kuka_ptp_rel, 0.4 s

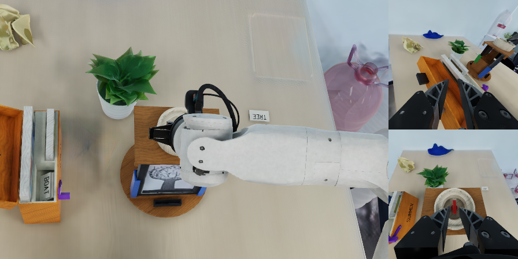R joints 28 -70 -19 -105 167 1 -75, 461 3 282, 55 -4 -83, -6 -100 1, 19. L joints 8 1 8 -86 -78 17 -47, 445 374 206, 56 -63 -53, -59 -76 28, 19. Camera 11 193 1170, 45 -21 -87, -9 -98 19

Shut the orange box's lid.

R: GRIP(20.2)
L: PTP_REL {A1 2.23, A2 3.91, A3 3.65, A4 -4.19, A5 -15.63, A6 -5.08, A7 10.93}
L: GRIP(18.6)
